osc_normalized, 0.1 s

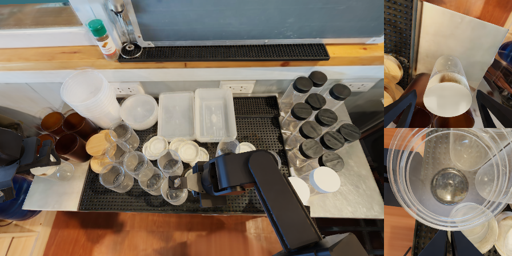R 498 -152 46, -6 44 -90, 99 12 0, 4. L 544 259 100, 1 0 -100, -26 96 0, 80. Camera 416 -168 576, 45 5 -89, 3 -100 -4

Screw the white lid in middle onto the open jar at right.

[-0.008, -0.030, 0.047, 0.006, 0.012, -0.005, 1.00, -0.006, -0.034, 0.085, -0.036, 0.009, -0.005, -0.62]
